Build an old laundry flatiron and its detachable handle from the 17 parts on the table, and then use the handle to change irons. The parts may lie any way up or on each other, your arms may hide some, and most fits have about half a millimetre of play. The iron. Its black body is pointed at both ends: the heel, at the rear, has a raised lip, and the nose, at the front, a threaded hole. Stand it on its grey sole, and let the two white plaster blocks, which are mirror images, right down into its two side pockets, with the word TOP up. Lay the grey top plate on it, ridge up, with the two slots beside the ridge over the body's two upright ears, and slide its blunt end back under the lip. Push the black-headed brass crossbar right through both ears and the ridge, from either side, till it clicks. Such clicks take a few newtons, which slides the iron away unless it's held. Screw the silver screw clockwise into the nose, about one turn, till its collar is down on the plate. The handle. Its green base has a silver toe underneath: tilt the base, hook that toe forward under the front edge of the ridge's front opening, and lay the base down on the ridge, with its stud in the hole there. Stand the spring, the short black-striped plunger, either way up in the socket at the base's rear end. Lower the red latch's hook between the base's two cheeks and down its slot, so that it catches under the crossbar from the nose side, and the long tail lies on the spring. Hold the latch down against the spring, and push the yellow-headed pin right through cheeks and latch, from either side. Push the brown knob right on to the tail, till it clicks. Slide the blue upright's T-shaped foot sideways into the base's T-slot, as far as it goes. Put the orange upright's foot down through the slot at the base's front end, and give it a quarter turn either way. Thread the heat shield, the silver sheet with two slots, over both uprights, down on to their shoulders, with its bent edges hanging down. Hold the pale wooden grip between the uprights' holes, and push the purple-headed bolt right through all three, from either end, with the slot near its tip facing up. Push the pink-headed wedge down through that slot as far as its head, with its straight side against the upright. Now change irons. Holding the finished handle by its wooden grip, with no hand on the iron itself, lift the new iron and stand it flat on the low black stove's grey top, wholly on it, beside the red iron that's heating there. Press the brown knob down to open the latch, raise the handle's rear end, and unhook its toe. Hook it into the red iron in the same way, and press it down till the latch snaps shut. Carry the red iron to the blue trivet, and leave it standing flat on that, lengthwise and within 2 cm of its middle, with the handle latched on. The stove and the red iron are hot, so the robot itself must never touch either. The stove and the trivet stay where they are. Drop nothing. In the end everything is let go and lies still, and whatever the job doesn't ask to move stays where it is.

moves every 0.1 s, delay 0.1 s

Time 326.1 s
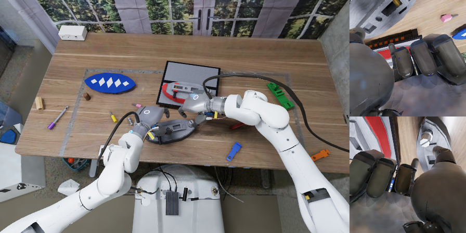C565 R514687338500600501559500420033e595643252 L492687332527596506479499598050e403647235

R504517502 L495524497499499501495
R502515501 L498521497
R500515499 L499517497
R499509498 L501512499499500500492
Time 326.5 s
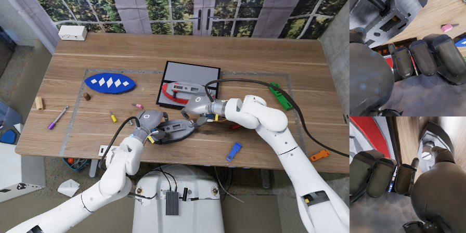C565 R516693339500600501557501418031e595644250 L490695332526596506478500598048e403648232

R498504498 L502512499499501500492
R499501499 L502508499
L500504498
R499501499499501501471 L501501498500500500462
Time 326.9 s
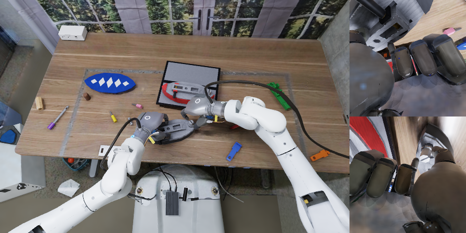C565 R516694339500600501557500418031e595644250 L490698332526596506479500598039e404648232

R499501499499501501471 L501501498500500500462
R500501500500500500489 L500501499500500500475
R500501499500500500489 L500501499500500500475
R500500499500500500489 L500501499500500500475
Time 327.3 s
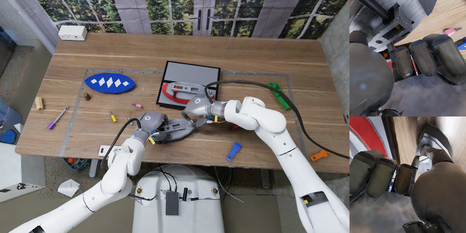C565 R516694339500600500557500418014e595644249 L491698332526596506479500598028e404649232

hold
hold
R500500500
R500500500
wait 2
R500501500500518500490
R500501500500536500490
R499501495500542501490
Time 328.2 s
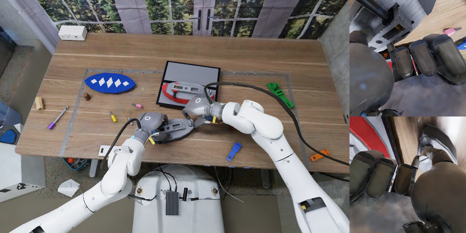C565 R516694340501600501542500409014e592647244 L490698332526596506479500598028e404649232

R500502494499543502490
R499502494499543502490
R498502495499543502490
R497502496499524502490
